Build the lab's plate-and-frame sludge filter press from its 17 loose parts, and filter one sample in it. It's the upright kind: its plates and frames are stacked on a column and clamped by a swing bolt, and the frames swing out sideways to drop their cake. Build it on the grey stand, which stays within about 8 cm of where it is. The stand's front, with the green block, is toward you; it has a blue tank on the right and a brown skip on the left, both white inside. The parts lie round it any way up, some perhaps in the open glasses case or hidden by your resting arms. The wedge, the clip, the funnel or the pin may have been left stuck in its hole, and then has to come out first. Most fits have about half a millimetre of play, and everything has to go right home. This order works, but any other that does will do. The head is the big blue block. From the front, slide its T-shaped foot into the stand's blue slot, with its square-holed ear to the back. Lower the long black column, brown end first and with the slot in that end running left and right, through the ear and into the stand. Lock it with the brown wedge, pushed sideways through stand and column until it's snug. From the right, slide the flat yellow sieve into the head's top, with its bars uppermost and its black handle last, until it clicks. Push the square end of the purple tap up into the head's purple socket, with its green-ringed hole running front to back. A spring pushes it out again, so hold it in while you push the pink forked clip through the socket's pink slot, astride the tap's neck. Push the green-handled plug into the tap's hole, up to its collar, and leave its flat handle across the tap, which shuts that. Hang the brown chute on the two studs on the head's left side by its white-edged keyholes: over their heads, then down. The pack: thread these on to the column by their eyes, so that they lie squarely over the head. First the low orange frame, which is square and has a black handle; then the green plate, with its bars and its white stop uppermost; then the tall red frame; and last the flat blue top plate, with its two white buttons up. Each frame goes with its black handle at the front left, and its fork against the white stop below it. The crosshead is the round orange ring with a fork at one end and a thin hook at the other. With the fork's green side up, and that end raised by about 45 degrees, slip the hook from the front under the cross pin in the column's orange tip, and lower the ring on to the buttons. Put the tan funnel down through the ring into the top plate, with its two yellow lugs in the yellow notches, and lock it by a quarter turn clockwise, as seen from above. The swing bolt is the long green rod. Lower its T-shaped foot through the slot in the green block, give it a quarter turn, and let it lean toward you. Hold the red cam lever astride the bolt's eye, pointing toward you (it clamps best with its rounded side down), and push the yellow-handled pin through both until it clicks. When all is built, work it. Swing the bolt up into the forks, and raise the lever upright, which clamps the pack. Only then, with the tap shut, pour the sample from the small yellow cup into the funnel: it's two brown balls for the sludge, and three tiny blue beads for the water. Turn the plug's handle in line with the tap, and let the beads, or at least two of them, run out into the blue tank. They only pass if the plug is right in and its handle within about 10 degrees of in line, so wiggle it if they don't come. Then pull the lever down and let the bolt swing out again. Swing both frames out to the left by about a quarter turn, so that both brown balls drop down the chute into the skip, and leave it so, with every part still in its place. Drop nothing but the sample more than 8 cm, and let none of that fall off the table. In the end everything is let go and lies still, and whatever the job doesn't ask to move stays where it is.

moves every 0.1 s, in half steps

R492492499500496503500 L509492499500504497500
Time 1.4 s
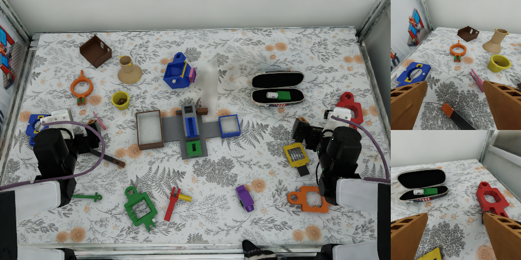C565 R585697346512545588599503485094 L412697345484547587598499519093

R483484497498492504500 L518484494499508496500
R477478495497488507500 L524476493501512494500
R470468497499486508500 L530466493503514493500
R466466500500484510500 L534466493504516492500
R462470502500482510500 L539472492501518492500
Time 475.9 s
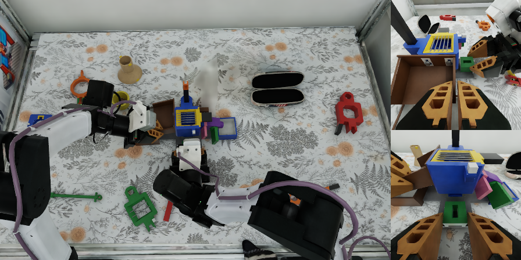C565 R493705329495544589600500505038 L476696338587550504504502400004

R500508497 L489512513497494507497
R500508497 L488514514497492507497
R500508497 L486516515496492508497
R500508497 L487520512496492508497
R500506497 L487522512494492509497
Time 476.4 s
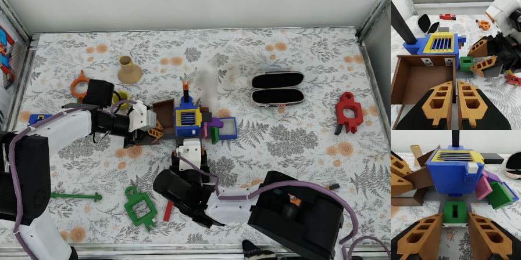C565 R493705329495544589600500505038 L476696338586550504504502400004

R500508497 L487524509494492509497
R500508497 L487528507491494509497
R500506497 L488530504491494509497
R500506497 L488532504491494509497
R500508497 L488536501490494510497
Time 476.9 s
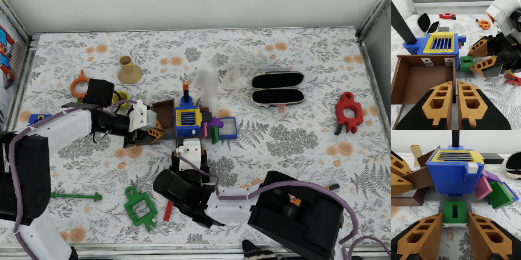C565 R493705329495544589600500505038 L476696338586551504504502400004

R500508497 L489538498490494510497
R500506497 L489538498490494510497
R500508497 L487538499490494510497
R500508497 L487538499490494510497
R500508497 L489538498490494510497
R500508497 L489538498490494510497
R500508497 L487538499490494510497
R500508497 L489538498490494510497
R500506497 L489538498490494510497
R500508497 L489538498490494510497
R500508497 L489538498490494510497
R500506497 L489538498490494510497
R500508497 L489538498490494510497
R500506497 L489538498489494508497
R500508497 L492528499491496509497
R500508497 L492520499493496505497
R500508497 L494514499495498503514
R500506497 L496508498497498502509
R500506497 L494506499497498502506
R500508497 L480504510496492501500
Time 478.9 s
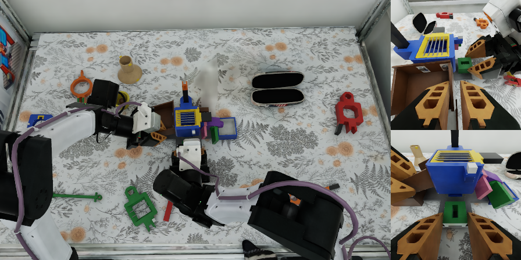C565 R493705329495544589600500505038 L478696336585552502501503400013

R500508497 L480504510496492501500
R500508497 L480504510496492501500
R500508497 L479498508496492501500
R500508497 L479492508496492501500
R500506497 L479484508496492501500
R500508497 L476478507496492501500
R500508497 L478464511494492502500
R500508497 L480450517495492503500
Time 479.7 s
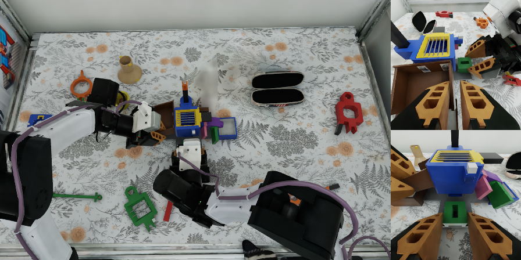C565 R493705329495544589600500505038 L478695336585553501500501400013

R500508497 L487454527497492510487
R500508497 L493462535500492514487
R500508497 L497472534500492514500
R500506497 L499472533503494508500
R500508497 L502472538505494504500
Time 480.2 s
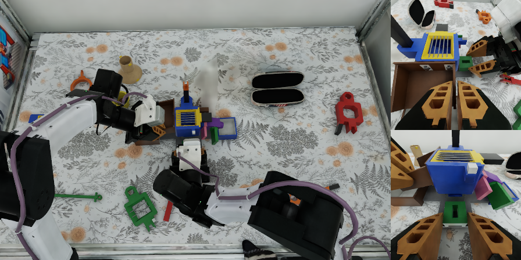C565 R493705329495544589600500505038 L477694338578562499501497400004

R500508497 L506472543506492501496
R500506497 L508474549507492503496
R500506497 L510474552507492503496
R500506497 L514476557508492501496
R500506497 L514476557512492499496
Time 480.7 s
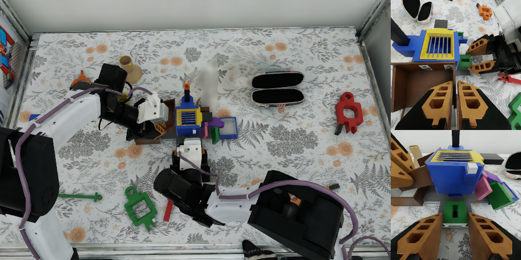C565 R494705329496544590600500504038 L478694338573568495500493400004

R499506496 L512476555512490496496
R498506494 L510476555514490495496
R498506494 L508476553514490492496
R498506494 L510476552516490491496
R498506494 L510476555516490491496
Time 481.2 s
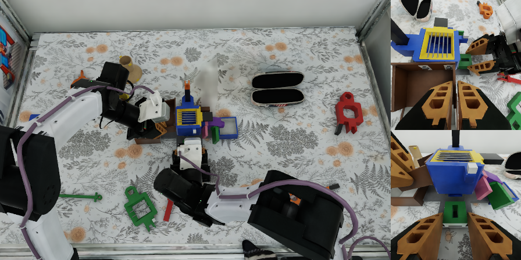C565 R494705329496544590600500504038 L478694338572569495501491400004

R498506494 L510476552516490491496
R498504494 L510478552517492490496
R498506494 L510478552520494490497
R498506494 L510478552520494490497
R498506494 L510478552520494490497
R498506494 L510478552520494490497
R498506494 L510478552520494490497
R498506494 L510478552520494490497
R498506494 L500500500500500500497
R498506494
R498506494
R498506494 L501498504
R498506494 L501498504
R498506494 L501498504
R498504494 L501498504
R498506494 L501500504
R498506494 L501498504
R498504494 L501498504
R498506494 L501498504
R498506494
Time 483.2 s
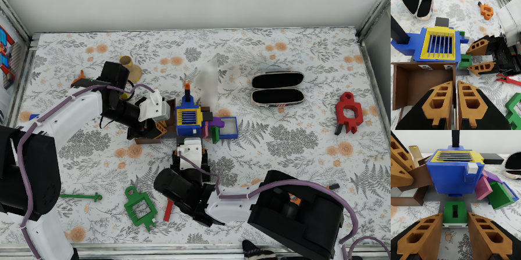C565 R494705329496544590600500504038 L478694338572569494502490401004

R498506494 L501500504502500499515
R498504494 L500500503502500499515
R498506494 L500500503500500500512
R498506494 L489502505
R498506494 L486502508
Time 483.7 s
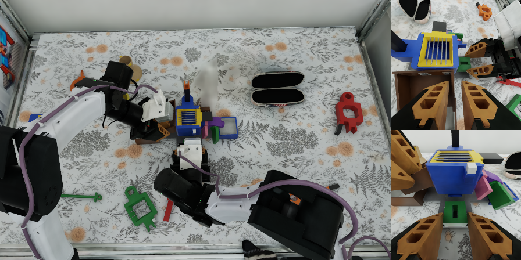C565 R494705329496544590600500504038 L480693338572569494500491400017

R498506494 L488504504
R498504494 L498504504503496498500
R498506494 L503502505507496495500
R498506494 L508502504508496494500
R498504494 L512500499510496493500
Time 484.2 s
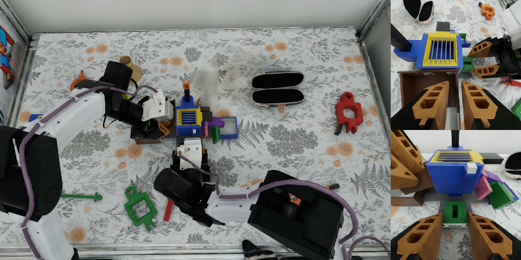C565 R494705329496544590600500504038 L480694340573569497501494400017

R498504494 L516494498511496492500
R498506494 L519488499513496491500
R498506494 L516478498511498492500
R498506494 L515472497511500492500
R498506494 L514470495510500493500
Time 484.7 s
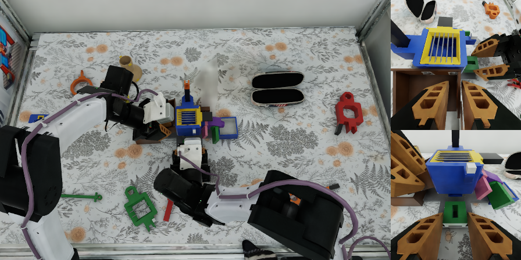C565 R494705329496544590600500504038 L481697340574568500504496400018

R498506494 L511470495510500493500
R498504494 L511470495508502494500
R498506494 L511470495508502494500
R498506494 L508474494507502495500
R498506494 L505484494
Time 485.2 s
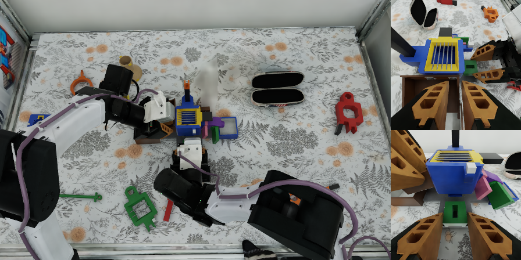C565 R494705329496544590600500504038 L482693340575566503503501400018

R498504494 L501496494
R498504494 L498506494
R498506494 L498508494
R498506494 L498506497
R498506494 L499504498
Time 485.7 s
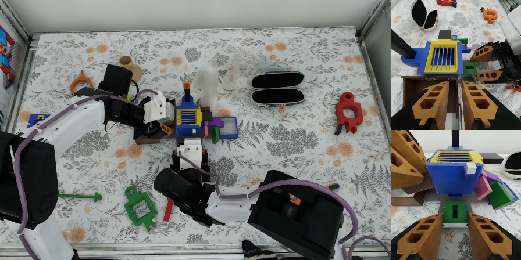C565 R494705329496544590600500504038 L482692340576565503503501400018

R498506494
R498506494
R498504494
R498506494
R498506494
R498506494
R499504496497498500520 L487492499
R499504496498498501520 L477482499
R502502496500500500515 L460468499
R506488501 L451454500
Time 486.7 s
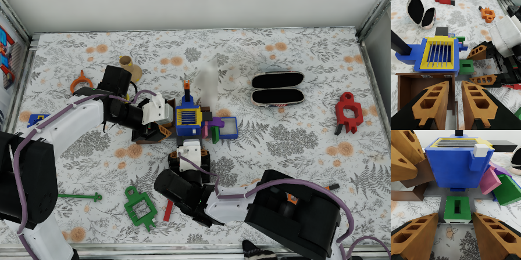C565 R493708329494547588600500507057 L480693339575566500503497400018

R508478494507504500500 L445438505504498495507
R508474484507504500500 L448428503504496492507
R510464466507504500500 L467430494496490481500
R511452453507506500500 L483436490489482471500
R515444452507508503477 L493448490486480470500
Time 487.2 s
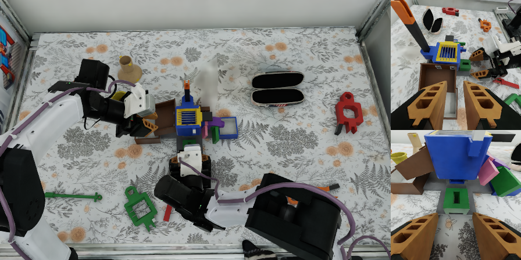C565 R493709324494550587600500508052 L473683338580560504509494401024

R525438463506514505477 L496462488485480472500
R535438477507520507487 L497466500489482474500
R540444481507520507500 L496466505491482474500
R538450485506520505500 L496466508497484478500
R536452489507518507500 L495468511499486481500
